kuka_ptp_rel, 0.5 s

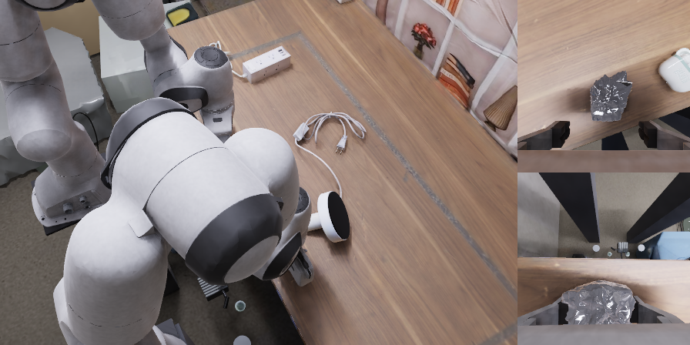R joints 8 19 4 -158 -17 176 -107, 355 -148 18, 0 0 -100, -1 100 0, 55. L joints -5 8 -2 -162 2 170 57, 355 204 60, -1 0 -100, -36 -93 0, 78. Camera 140 -449 1004, 23 46 -86, 89 -46 0

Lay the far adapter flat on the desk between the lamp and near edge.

R: PTP_REL {A1 0.04, A2 0.18, A3 -0.03, A4 0.11, A5 -0.01, A6 0.04, A7 0.06}
R: GRIP(48.9)
L: PTP_REL {A1 -1.20, A2 6.56, A3 0.70, A4 2.74, A5 0.59, A6 3.85, A7 -1.15}
